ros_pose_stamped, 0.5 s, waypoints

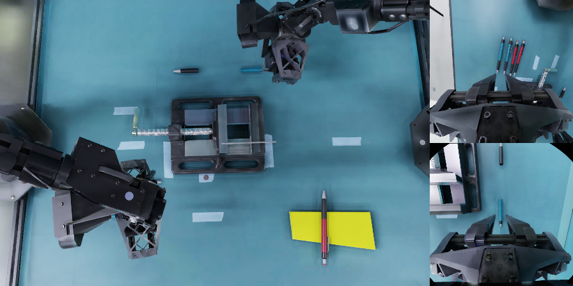R 180 -83 50, 0 33 -94, 100 0 0, 27. L -127 165 101, -2 26 -97, 99 14 1, 22. Camera -156 1 782, 22 3 -98, -1 -100 -4
right_pose: {position: {x: 0.1799, y: -0.0832, z: 0.0500}, orientation: {x: -0.697, y: -0.697, z: -0.117, w: 0.120}}
right_gripper: {position: 0.0265}
left_pose: {position: {x: -0.1273, y: 0.1645, z: 0.1010}, orientation: {x: -0.649, y: -0.750, z: -0.089, w: 0.094}}
left_gripper: {position: 0.0215}

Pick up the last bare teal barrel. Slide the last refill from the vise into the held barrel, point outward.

right_pose: {position: {x: 0.1800, y: -0.0832, z: 0.0500}, orientation: {x: -0.697, y: -0.698, z: -0.117, w: 0.120}}
right_gripper: {position: 0.0273}
left_pose: {position: {x: -0.0956, y: 0.1192, z: 0.1083}, orientation: {x: -0.355, y: -0.925, z: -0.047, w: 0.127}}
left_gripper: {position: 0.0224}
